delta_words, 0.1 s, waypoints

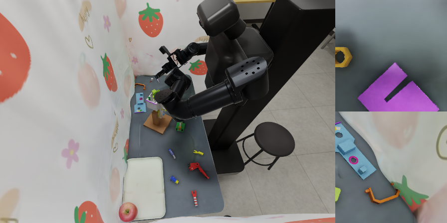R -66 770 826, -70 71 -7, 38 45 81, 38. L 36 901 650, 0 100 0, 92 0 -40, 51. Camera 956, 0 83 56, 100 0 0

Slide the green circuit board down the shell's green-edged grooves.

R left 1 near 1 tipaway 0 open 1 L right 3 down 4 away 1 tipaway 0 close 1
